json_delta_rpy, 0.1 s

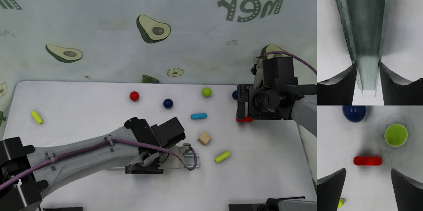R 296 -297 51, 37 -2 -93, -4 -100 0, 72. L 157 67 28, -1 1 -100, -100 -1 1, 36. Camera 42 2 729, 39 -2 -92, -2 -100 1

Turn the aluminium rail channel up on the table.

{"right": {"position": {"x": 0.1, "y": 2.1, "z": -5.7}, "rotation": {"roll": 0.0, "pitch": 0.2, "yaw": 0.3}, "grip": 0.84}, "left": {"position": {"x": 0.0, "y": 0.8, "z": -3.2}, "rotation": {"roll": 0.0, "pitch": 0.2, "yaw": -0.1}, "grip": 0.00}}
